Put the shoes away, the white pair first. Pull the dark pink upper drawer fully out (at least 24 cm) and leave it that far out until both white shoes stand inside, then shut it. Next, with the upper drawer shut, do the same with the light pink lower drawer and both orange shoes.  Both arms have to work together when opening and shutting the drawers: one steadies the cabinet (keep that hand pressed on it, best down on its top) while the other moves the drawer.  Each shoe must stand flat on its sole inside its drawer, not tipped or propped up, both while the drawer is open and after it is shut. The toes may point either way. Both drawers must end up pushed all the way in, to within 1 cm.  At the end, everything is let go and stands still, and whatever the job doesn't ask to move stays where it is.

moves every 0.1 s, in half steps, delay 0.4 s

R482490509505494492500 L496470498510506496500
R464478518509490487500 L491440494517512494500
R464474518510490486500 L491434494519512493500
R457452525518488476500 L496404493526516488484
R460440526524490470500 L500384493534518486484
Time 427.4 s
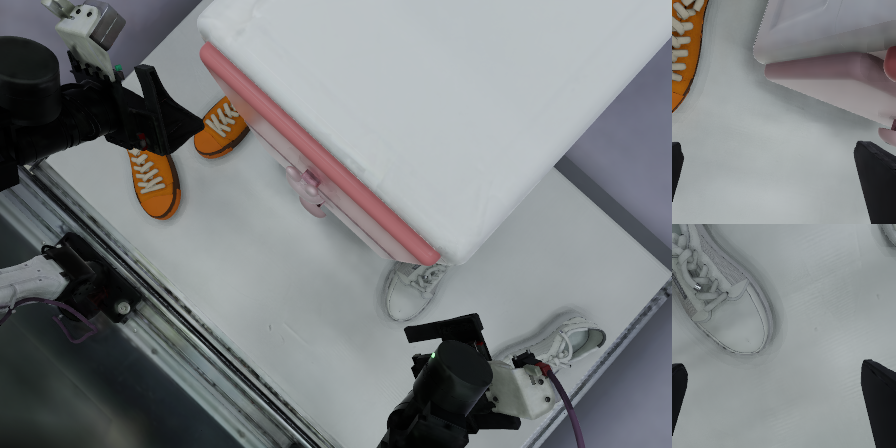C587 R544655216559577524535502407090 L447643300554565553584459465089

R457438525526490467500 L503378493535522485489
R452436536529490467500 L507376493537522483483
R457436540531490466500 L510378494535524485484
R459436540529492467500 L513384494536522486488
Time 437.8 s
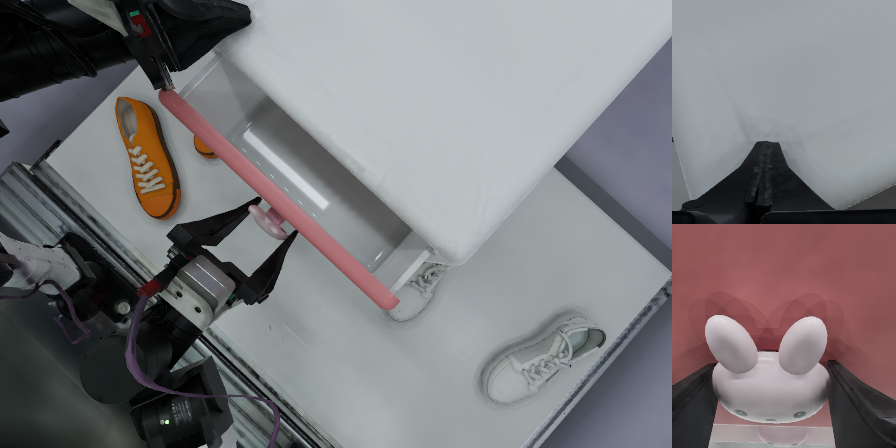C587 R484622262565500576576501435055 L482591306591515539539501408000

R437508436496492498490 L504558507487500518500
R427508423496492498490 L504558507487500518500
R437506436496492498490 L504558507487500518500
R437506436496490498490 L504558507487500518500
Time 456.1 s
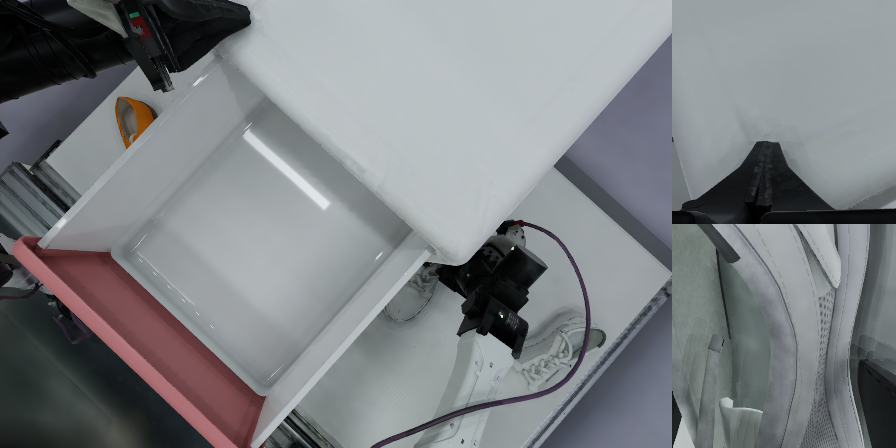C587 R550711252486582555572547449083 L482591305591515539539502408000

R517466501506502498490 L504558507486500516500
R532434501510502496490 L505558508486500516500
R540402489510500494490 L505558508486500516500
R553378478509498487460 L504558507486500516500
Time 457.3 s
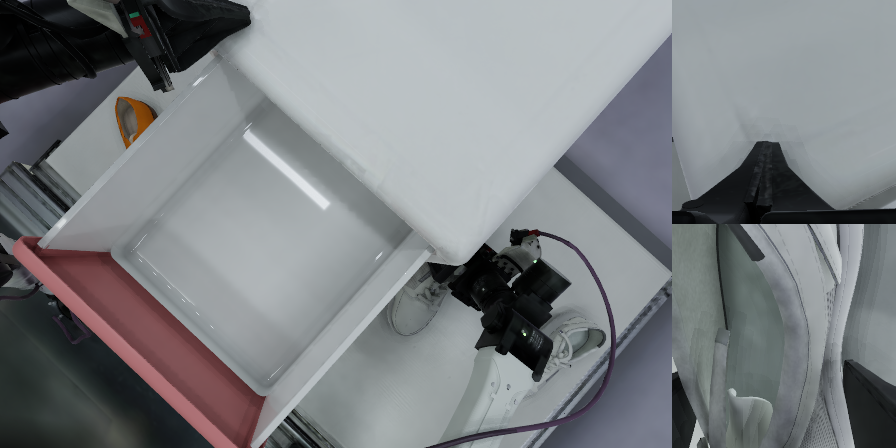C587 R552703245483583553575546451072 L482591305591515539539502408000

R529494501506502480490 L505558508486498516500
R528494499505502482490 L505558508486498516500
R528496499504502483490 L505558508486498516500
R528500499503502482490 L504558507486500516500
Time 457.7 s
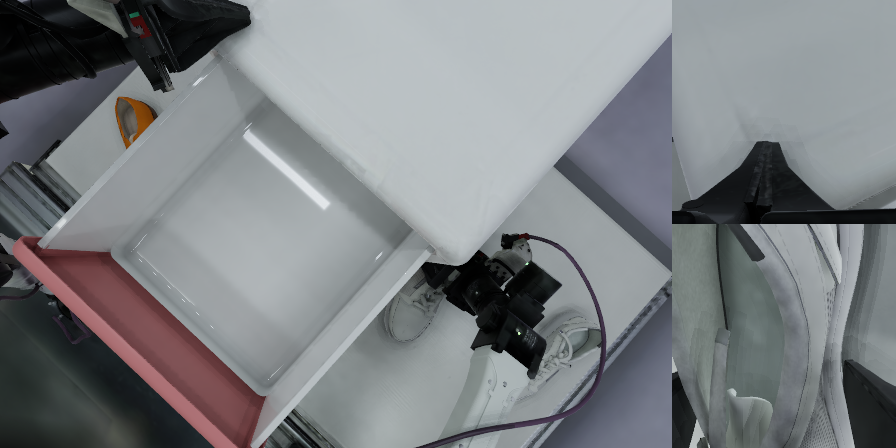C587 R551708242482585549575544451072 L482591305591515539539502408000

R528502499503502482490 L504558507486500516500
R528502499503502482490 L504558507486500516500
R529502498503502482490 L505558508486500516500
R529502498503502482490 L505558508486500516500
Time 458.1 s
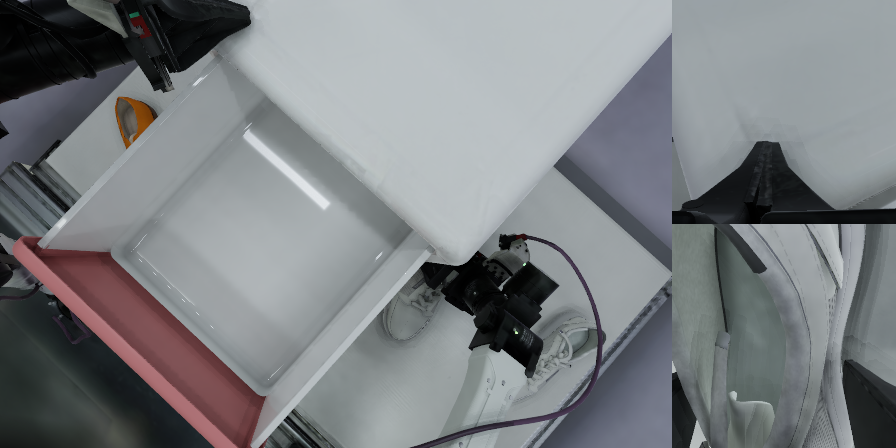C587 R551709242482585550576544452071 L482591305591515539539502408000

R529502498503502482490 L505558508486498516500
R528502499503502482490 L505558508486498516500
R528502499503502482490 L505558508486498516500
R528502499501502483490 L504558507486500516500
R528502499502502485490 L504558507486500516500
R526502500500502486490 L504558507486500516500
R526500500500502486490 L505558508486500516500
R526502500499502487490 L505558508486500516500
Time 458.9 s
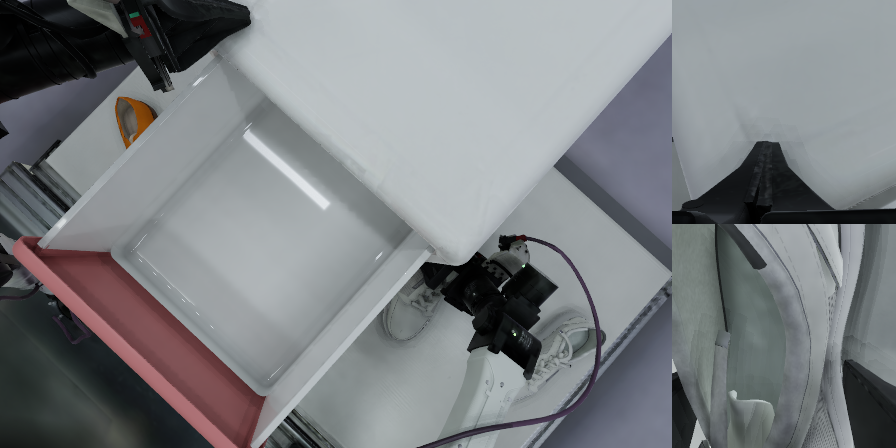C587 R551709242483585551576544452071 L482591305591515539539502408000

R526502500499502487490 L505558508486498516500
R526512500499502487490 L505558508486498516500
R526522500499502487490 L505558508486498516500
R526522500499502487520 L505558508486500516500
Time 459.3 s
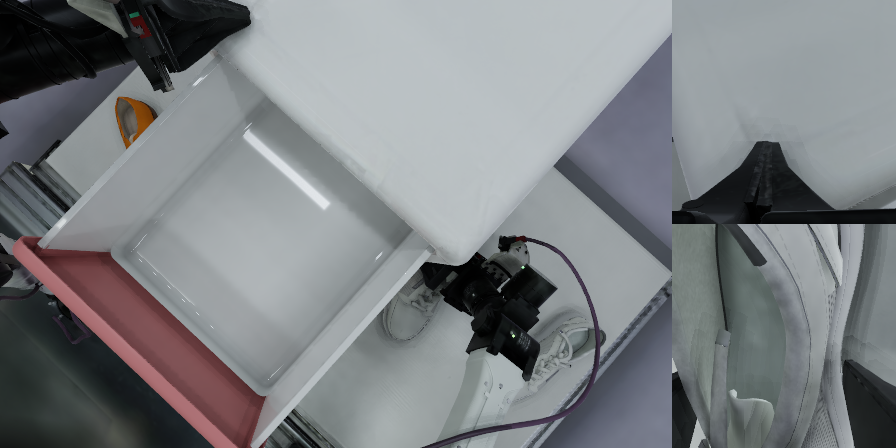C587 R551709242484584551576544452071 L482591305591515539539502408000

R526522500499500487520 L504558507486500516500
R526522500499500487519 L504558507486500516500
R512516497 L505558508486500516500
R507514496 L505558508486500516500
R507514496 L505558508486498516500
R506514494 L505558508486498516500
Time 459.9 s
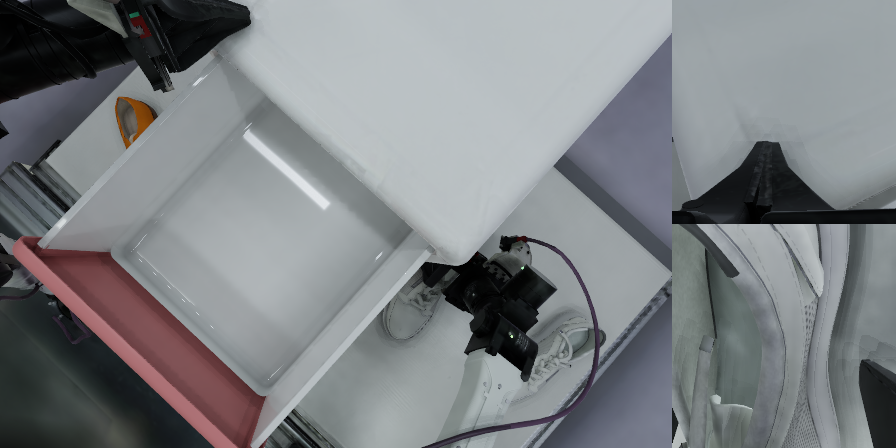C587 R553710243488585552578540453089 L482591305591515539539502408000

R507478496 L505558508486498516500
R507444496 L504558507486500516500
R512400492502506492500 L504558507486500516500
R511364488509506485500 L504558507486500516500
R506366484517506475500 L505558508486500516500
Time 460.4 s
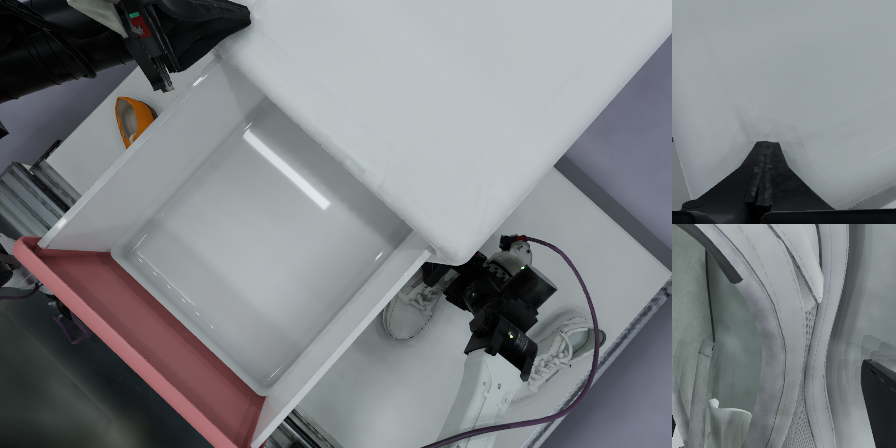C587 R553710243489584552579540454090 L482591305591515539539502408000

R506368487523506466500 L505558508486500516500
R498394494529506460500 L505558508486498516500
R497424507531506459500 L505558508486498516500
R494444520532504458500 L505558508486498516500
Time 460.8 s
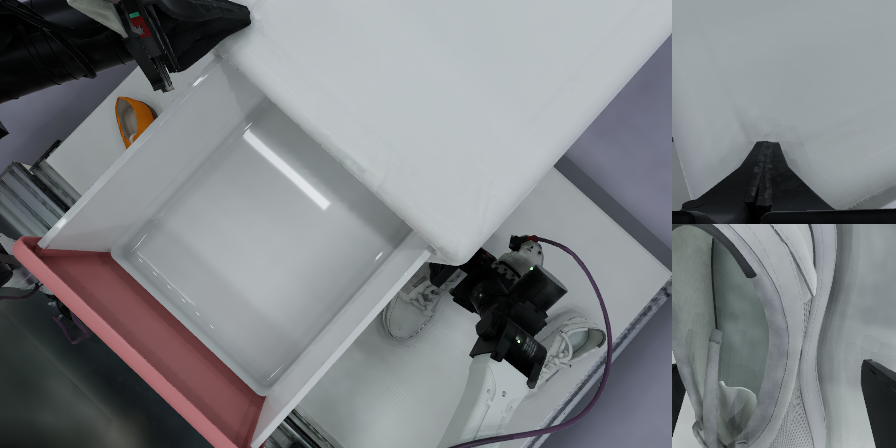C587 R557703242496585552580534451090 L482591305591515539539502408000

R493442530535504454500 L505558508486500516500
R492432539540502451500 L504558507486500516500
R493422538543504449500 L504558507486500516500
R494414539547504447500 L505558508486500516500
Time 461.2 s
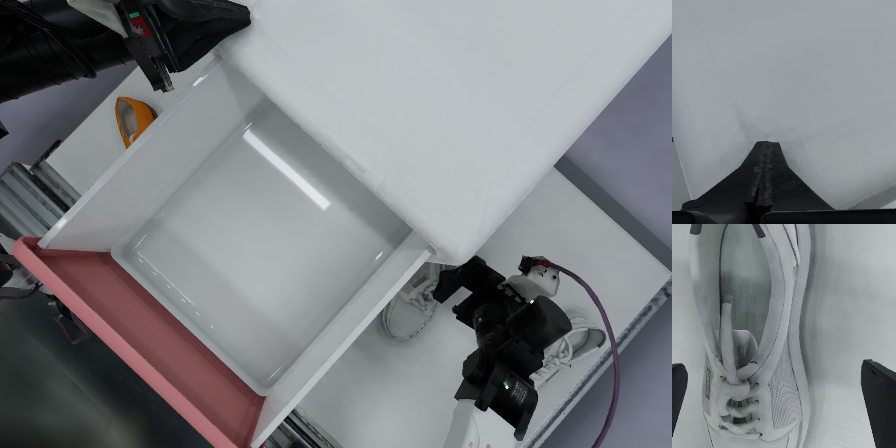C587 R559692238515579559583523449090 L482591305591515539539502408000

R493414540547504447500 L505558508486500516500
R494422539536502460500 L505558508486498516500
R497428535528500473500 L505558508486498516500
R499434529521498484500 L505558508486498516500
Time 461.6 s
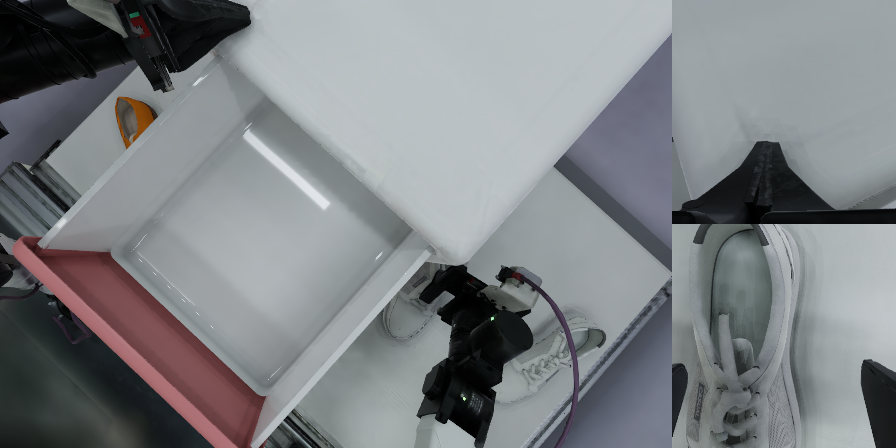C587 R558691238532568566585510449090 L482591305591515539539502408000

R494446520516496492500 L504558507486500516500
R486456516514494496500 L504558507486500516500
R485458514512494497500 L505558508486500516500
R484464512511494498500 L505558508486500516500
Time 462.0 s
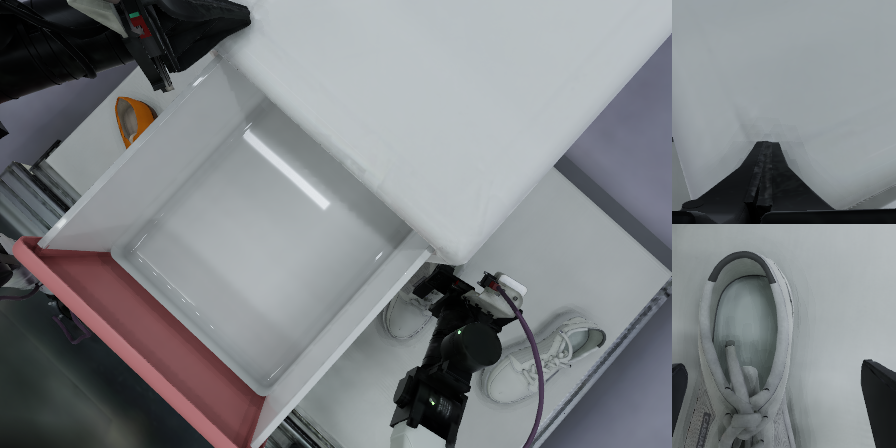C587 R558687241545553572585500447090 L482591305591515539539502408000

R485476510507494500500 L505558508486498516500
R488492508 L505558508486498516500
R492504505 L505558508486500516500
R494506502 L504558507486500516500
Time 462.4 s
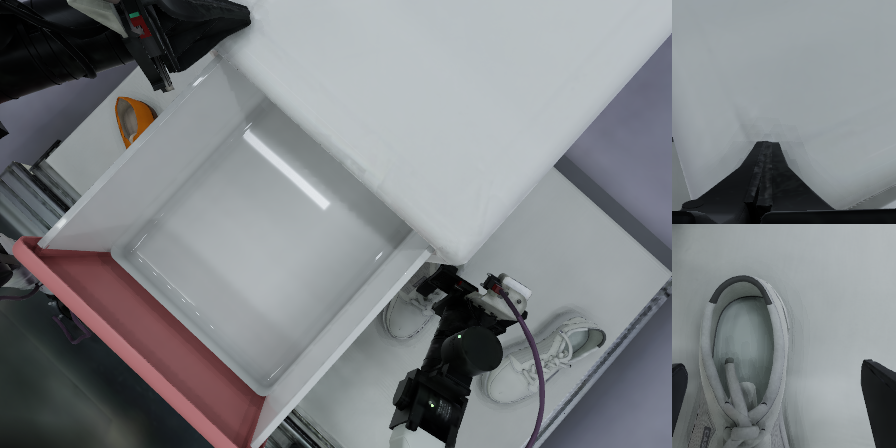C587 R559683242547548574585500447090 L482591305591515539539502408000

R496506500 L504558507486500516500
R498506501 L505558508486500516500
R500506500 L505558508486498516500
R500506500 L505558508486498516500
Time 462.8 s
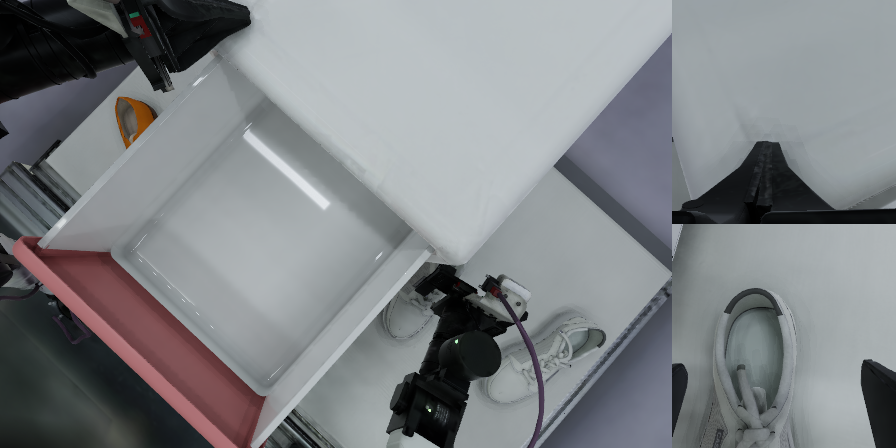C587 R558680243546546576586500448090 L482591305591515539539502408000

R500506500 L505558508486498516500
R500506500 L504558507486500516500
R500506500 L504558507486500516500
R500506500 L505558508486500516500
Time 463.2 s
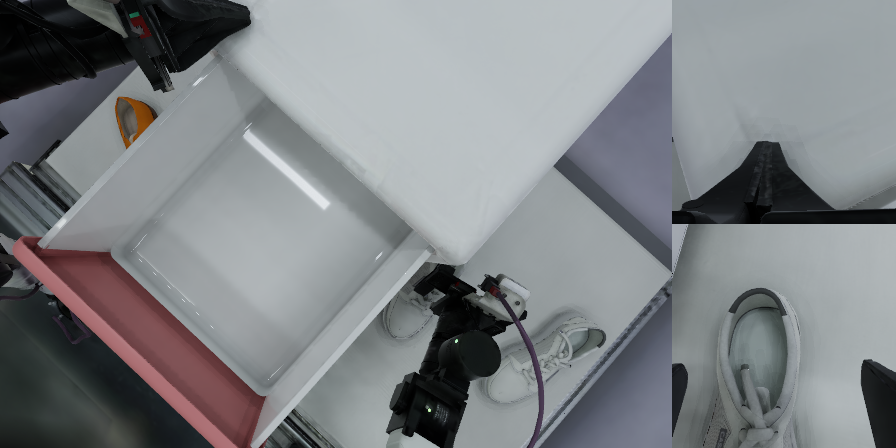C587 R557680244545546576586501449090 L482591305591515539539502408000

R500506500 L505558508486500516500
R500506500 L505558508486500516500
R500506500 L505558508486498516500
R500506500 L505558508486498516500
R500506500 L505558508486498516500
R500504500 L504558507486500516500
L505558508486500516500
L504558507486500516500
L505558508486500516500
L505558508486498516500
R487524501493504504500 L505558508486498516500
R473552506487510509500 L505558508486498516500
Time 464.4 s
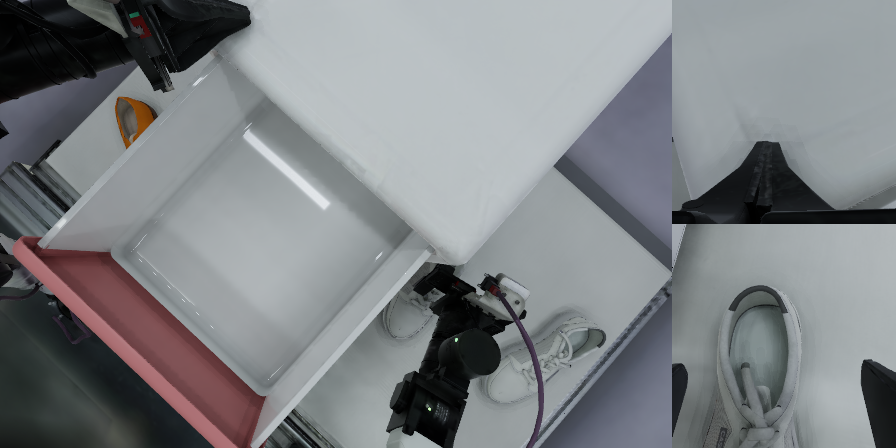C587 R557681244545547576586501449090 L482591305591515539539502408000

R465568505482512509500 L504558507486500516500
R476582499485514507500 L505558508486500516500
R495582492490514504500 L504558507486500516500
R506580487496512500500 L505558508486500516500
R506558491499508498500 L505558508486498516500
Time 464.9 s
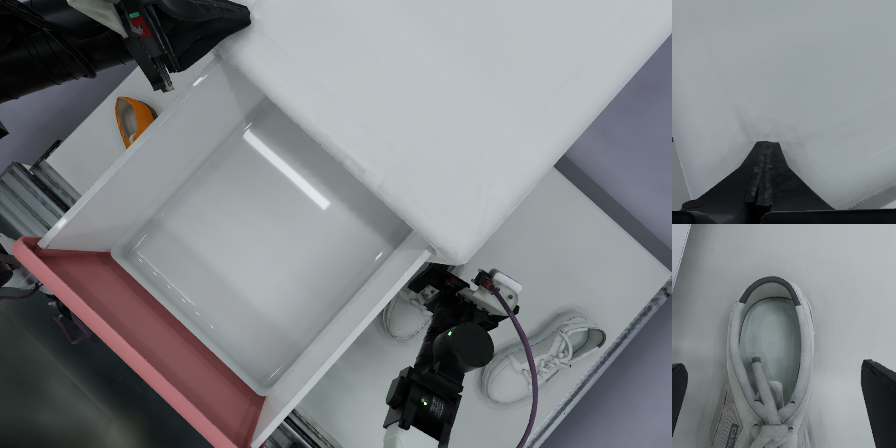C587 R554685245543550575586502449090 L482591305591515539539502408000

R508542497502506496500 L505558508486498516500
R511524502506506494500 L505558508486498516500
R511524502507506493500 L504558507486500516500
R511530498504506495500 L505558508486500516500
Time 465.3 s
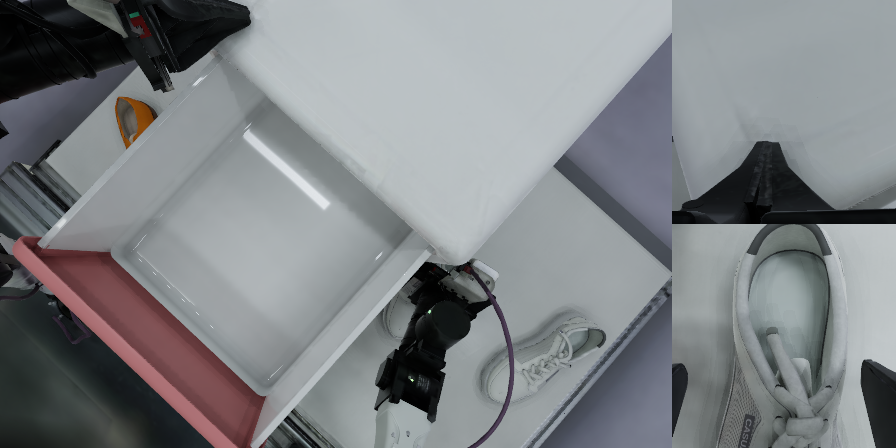C587 R550699244543558569584502446090 L482591305591515539539502408000

R510528496504506495500 L504558507486500516500
R511520498504504495500 L505558508486500516500
R510516496504504495500 L505558508486500516500
R510516496504504495500 L505558508486498516500
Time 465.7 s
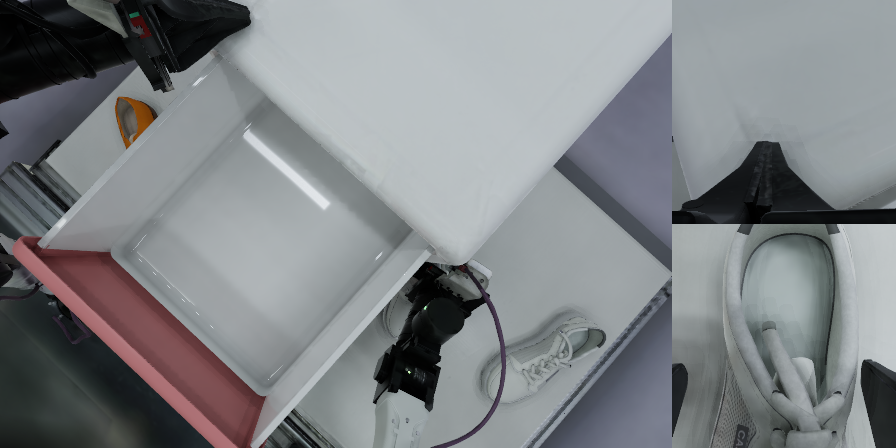C587 R550704244544558569584502445090 L482591305591515539539502408000

R508518495504504495500 L505558508486498516500
R508516495502504496500 L505558508486498516500
R508510495501504494500 L504558507486500516500
R508504495502504496500 L504558507486500516500
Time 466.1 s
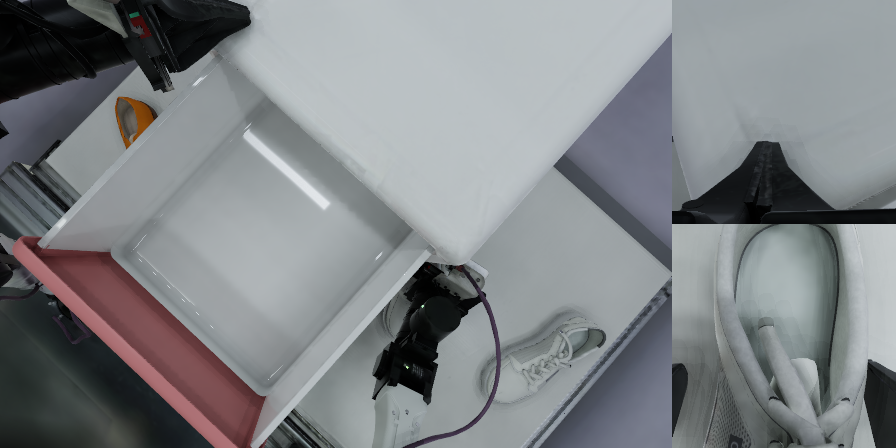C587 R550708245544558569584502445090 L482591305591515539539502408000

R508500495502504496500 L504558507486500516500
R508500495502504496500 L505558508486500516500
R507502493501504494500 L505558508486500516500
R507502493501504494500 L505558508486498516500
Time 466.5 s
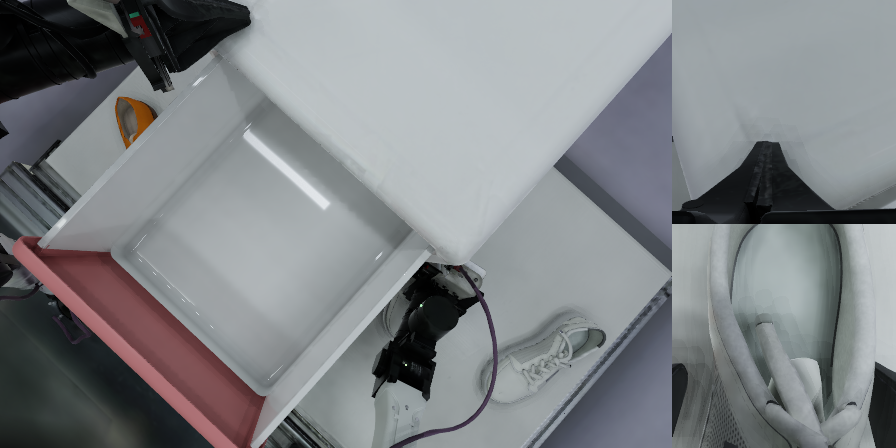C587 R550710245544558569584502445090 L482591305591515539539502408000

R507502496 L505558508486498516500
R504498500 L505558508486498516500
L504558507486500516500
L504558507486500516500
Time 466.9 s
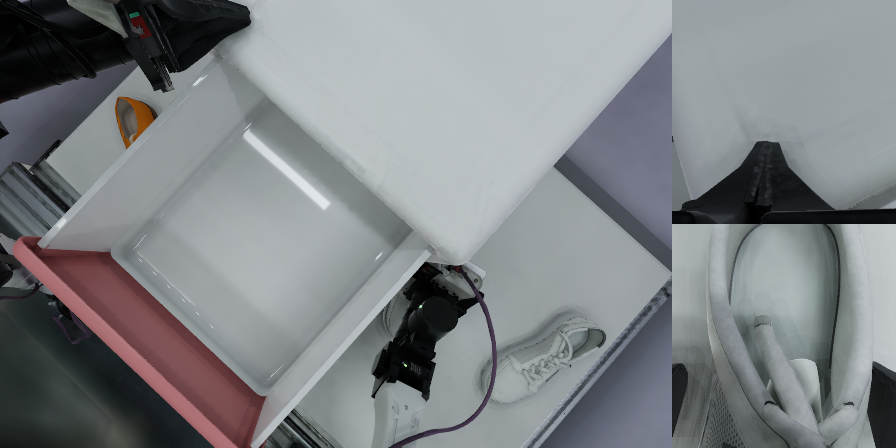C587 R551710244545557569583502445090 L482591305591515539539502408000

L505558508486500516500
L504558507486500516500
R497502499498500501460 L505558508486498516500
R497502499498500501460 L505558508486498516500
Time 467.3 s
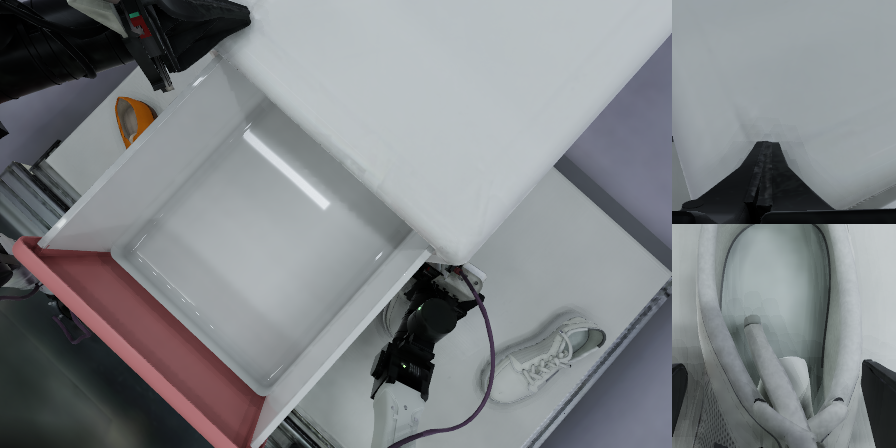C587 R552710244547555569582501443090 L482591305591515539539502408000

R499502498498500501460 L505558508486500516500
R499502498498500501460 L504558507486500516500
R499502498498500501460 L504558507486500516500
R499502498498500501460 L505558508486500516500
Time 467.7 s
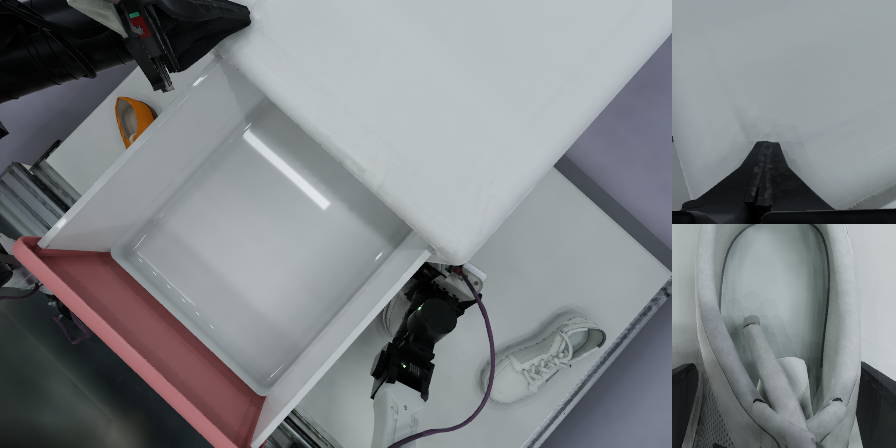C587 R552710244547555569582501443076 L482591305591515539539502408000

R503466508504500500490 L505558508486500516500
R509432518510500496490 L505558508486498516500
R515388519514500496490 L505558508486498516500
R517346520519500493490 L505558508486498516500
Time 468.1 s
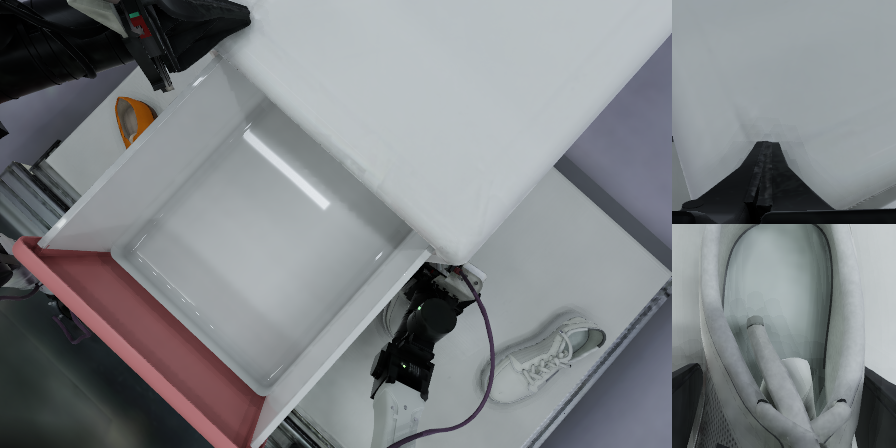C587 R552710244547555569582501443074 L482591305591515539539502408000

R518348521523500492490 L504558507486500516500
R519322514531500489490 L504558507486500516500
R514318500531500492490 L504558507486500516500
R511354495524500497490 L505558508486500516500
R507338486525498498490 L505558508486500516500
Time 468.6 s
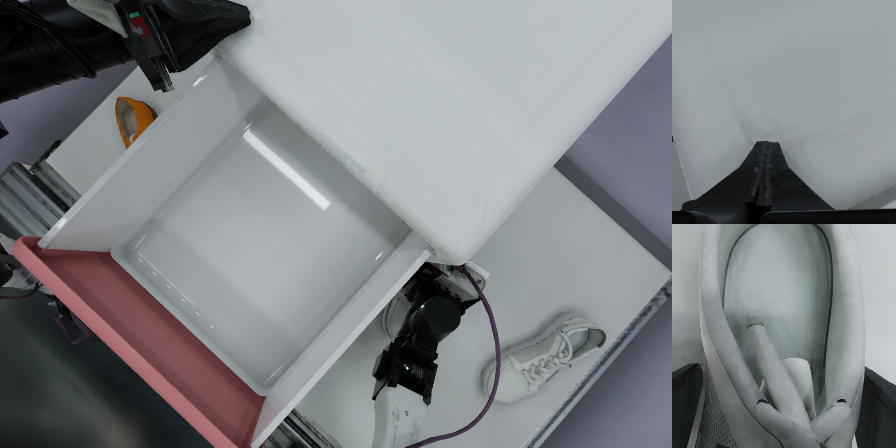C587 R551705244546558567582500443074 L482591305591515539539502408000

R500330478527498502490 L505558508486498516500
R497358481524498501490 L505558508486498516500
R493340478527498502490 L505558508486498516500
R489330476527496502490 L504558507486500516500
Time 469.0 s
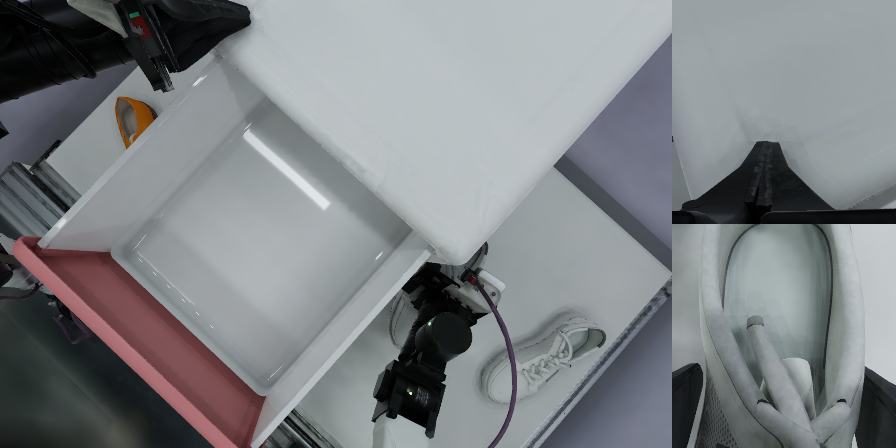C587 R552689243547553571582502443074 L482591305591515539539502408000

R493360481524496504490 L505558508486500516500
R498384489523498499490 L504558507486500516500
R502418499521498499490 L505558508486500516500
R502444503516498499490 L505558508486498516500
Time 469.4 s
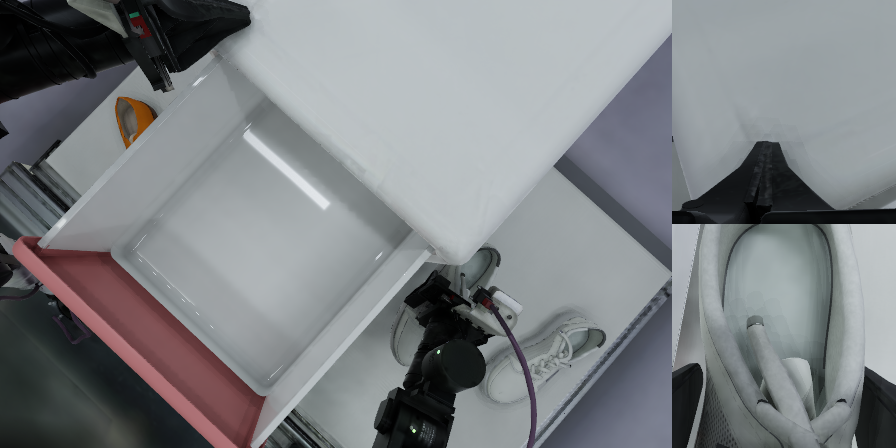C587 R550675239546551573583505444074 L482591305591515539539502408000

R504444507518498498490 L505558508486498516500
R507438507519500497490 L505558508486500516500
R508438509518500495490 L504558507486500516500
R507442507517500494490 L504558507486500516500
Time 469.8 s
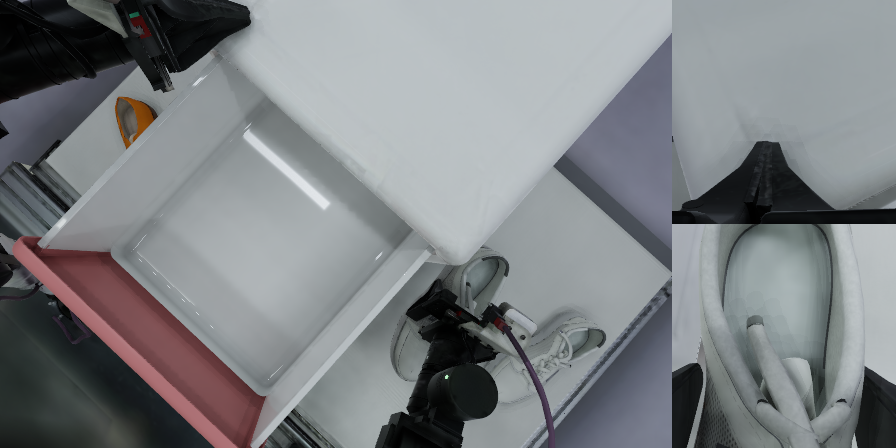C587 R549666236545549574583508445074 L482591305591515539539502408000

R504456507513500494490 L505558508486498516500
R502476506510500496490 L505558508486498516500
R503492505 L505558508486500516500
R503502505 L504558507486500516500
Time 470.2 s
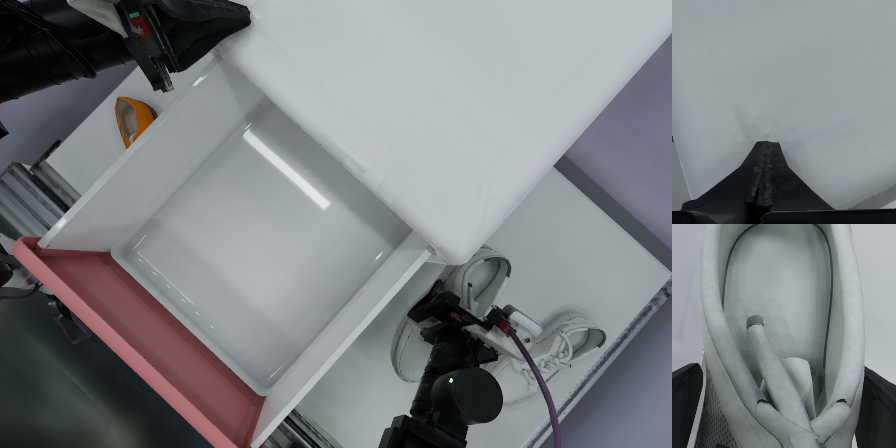C587 R550663236544548576583511445074 L482591305591515539539502408000

R502506503 L504558507486500516500
R501506502 L505558508486500516500
R500508500 L505558508486498516500
R502510499 L505558508486498516500
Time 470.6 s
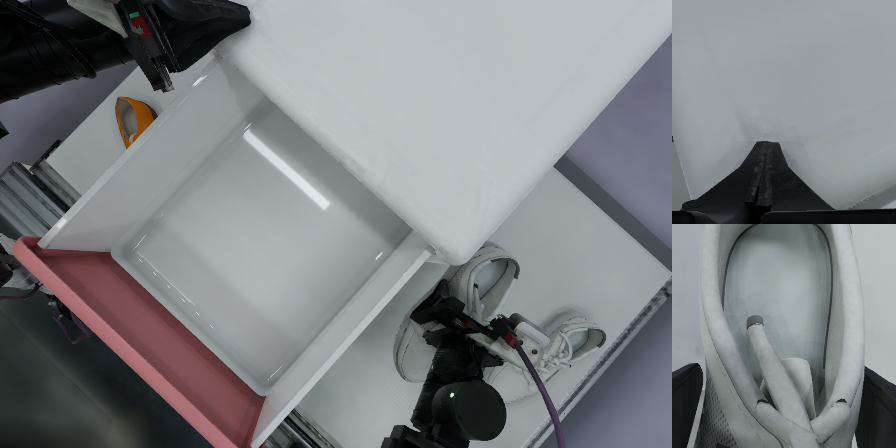C587 R550658237545543578583512446074 L482591305591515539539502408000

R500512500 L505558508486498516500
R500512500 L504558507486500516500
R499510498 L504558507486500516500
R499512498 L504558507486500516500
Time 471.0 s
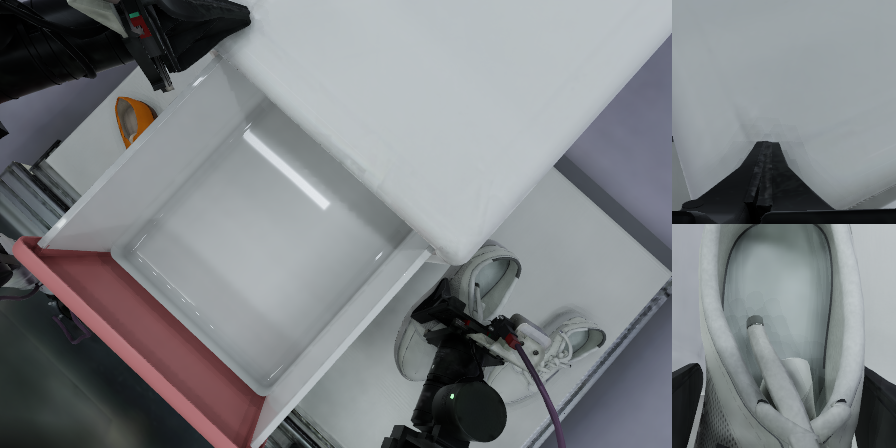C587 R550657237545542579583512446074 L482591305591515539539502408000

R499512498 L505558508486500516500
R499512498 L505558508486500516500
R499512498 L505558508486498516500
R499512498 L505558508486498516500
R499510498 L505558508486498516500
R500508500 L504558507486500516500
R500504500 L504558507486500516500
R500504500 L504558507486500516500
L504558507486500516500
L505558508486500516500
L505558508486498516500
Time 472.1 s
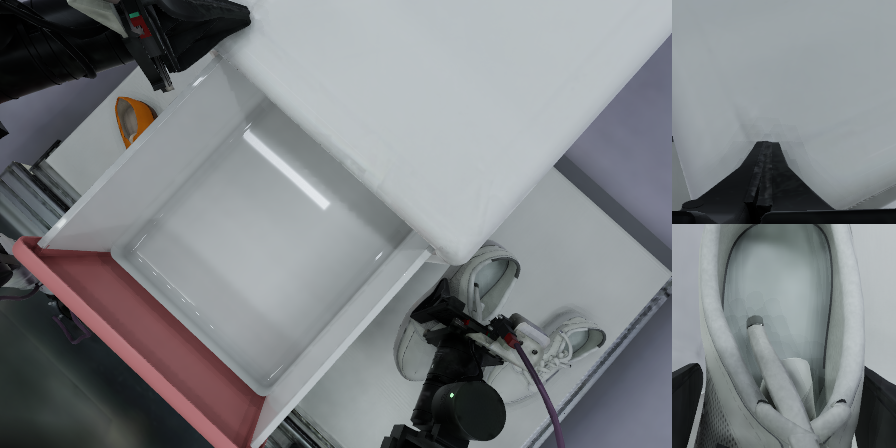C587 R550658237545542579583512446074 L482591305591515539539502408000

R497456488504500500490 L505558508486498516500
R493412478510500501490 L505558508486498516500
R491368468517500501490 L504558507486500516500
R487324461525500498490 L504558507486500516500
R484346468526498495490 L504558507486500516500
R476354466525498498490 L505558508486500516500
R470370464520496501490 L505558508486500516500
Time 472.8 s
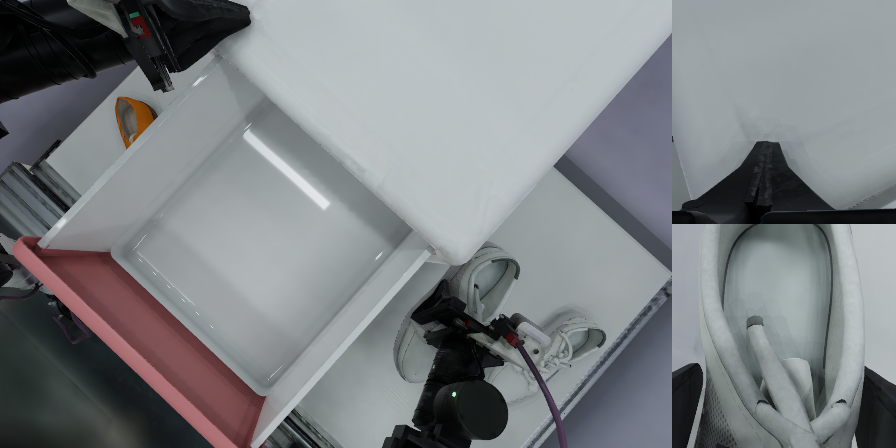C587 R550657236545544578583513446074 L482591305591515539539502408000

R465362463519496504490 L505558508486498516500
R460340459523494502490 L505558508486498516500
R445332462527492502490 L505558508486498516500
R432334465527490502490 L504556507486500516500
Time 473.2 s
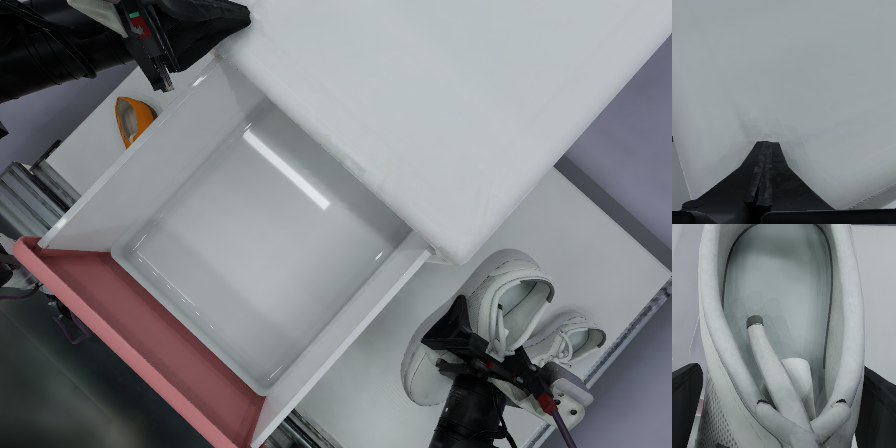C587 R550635233546532583583517447074 L482591305591515539539502408000

R419346474525486503490 L504558507486500516500
R411356483524484504490 L504558507486500516500
R399368498524480504490 L505558508486500516500
R399384510522480505490 L505558508486500516500
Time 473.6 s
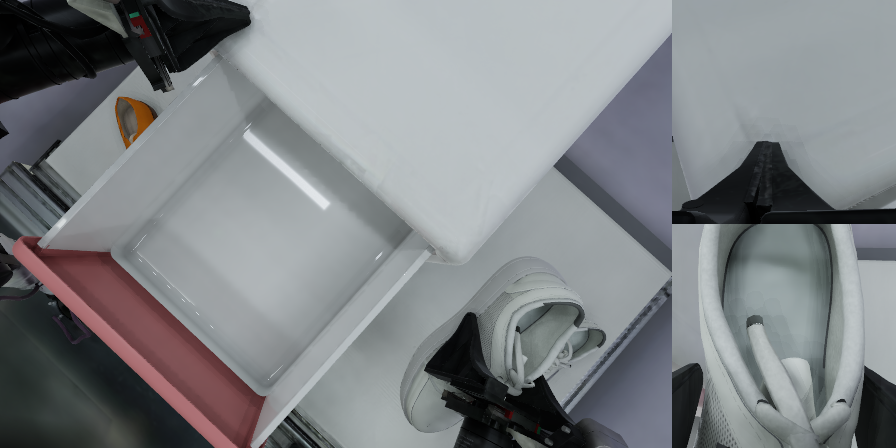C587 R546614230544523587584523451074 L482591305591515539539502408000

R398402522519478507490 L505558508486498516500
R400410529517480508490 L505558508486498516500
R397416532516482506490 L505558508486498516500
R394422535518482505490 L504558507486500516500
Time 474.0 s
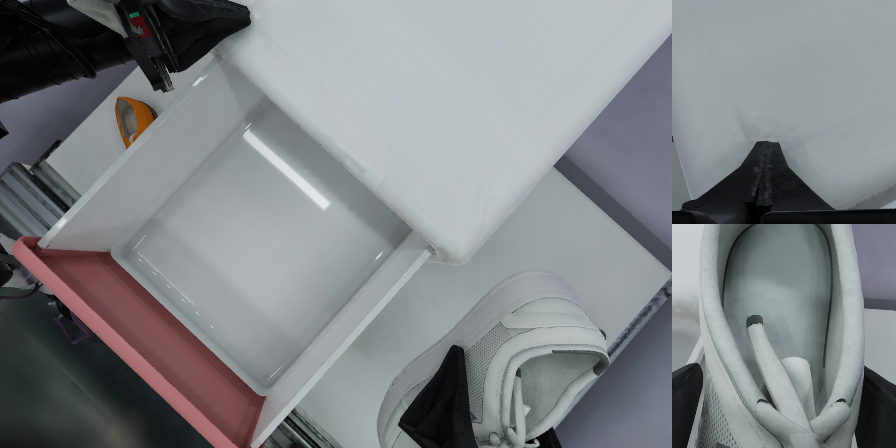C587 R534589229537508593588528462074 L482591305591515539539502408000

R402442532515484505490 L504558507486500516500
R415458531512488504490 L504558507486500516500
R427466530509490504490 L505558508486500516500
R454472517508496502490 L505558508486500516500
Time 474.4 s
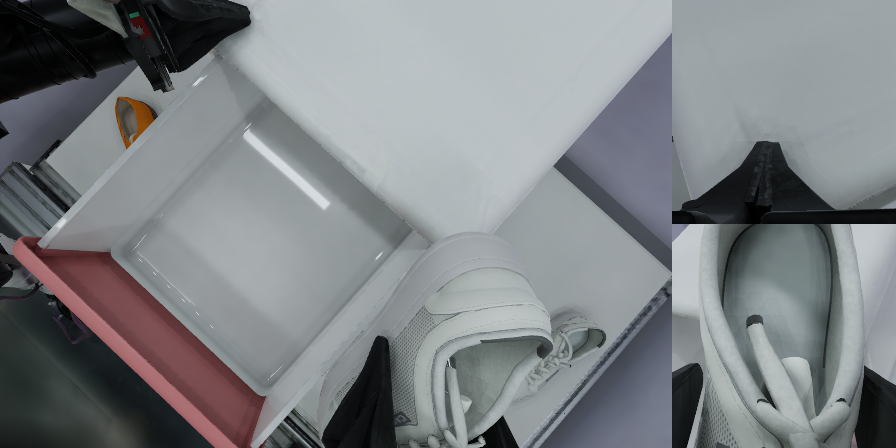C587 R516575236523498597592533479074 L482591305591515539539502408000

R452484519504494500490 L505558508486498516500
R449496521501492497490 L505558508486498516500
R432498531502486496490 L505558508486498516500
R429518538495482492490 L504558507486500516500
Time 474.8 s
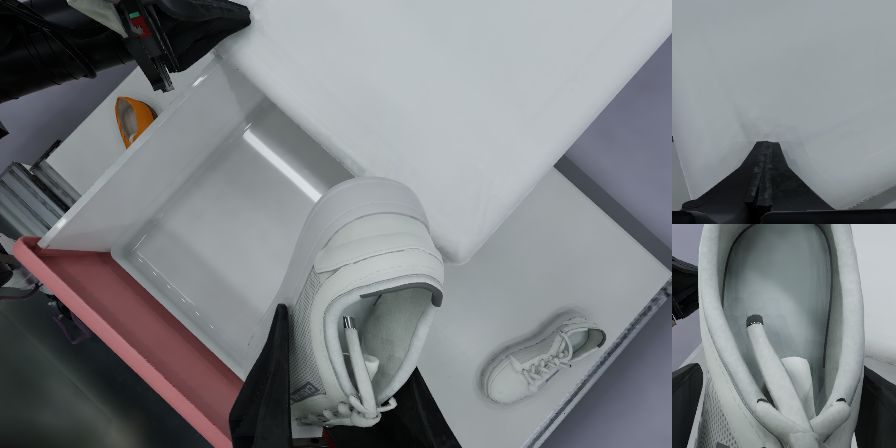C587 R501569243512493599594534491074 L482591305591515539539502408000

R440540540490482488490 L504558507486500516500
R451546538488482484490 L504558507486500516500
R464530518491486487490 L505558508486500516500
R463540517490482485490 L505558508486500516500
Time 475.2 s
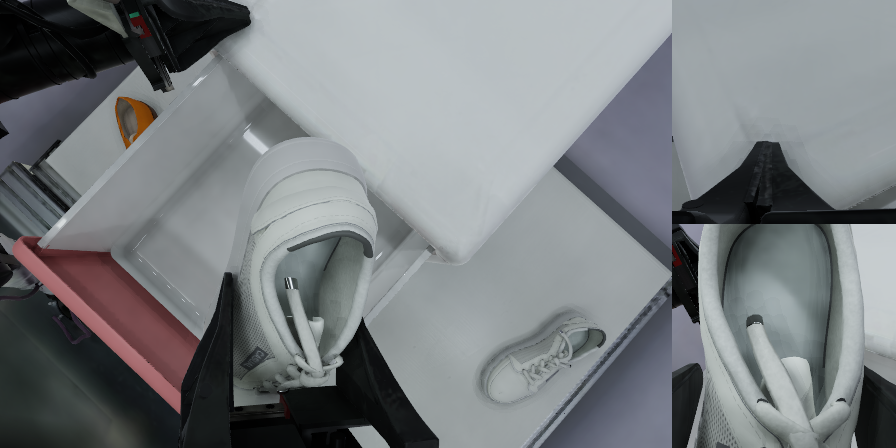C587 R493570249505493600594534497074 L482591305591515539539502408000

R464556521486480485490 L505558508486498516500
R460572526482476483490 L505558508486498516500
R465566523484474479490 L505558508486498516500
R472566523485472476490 L504558507486500516500
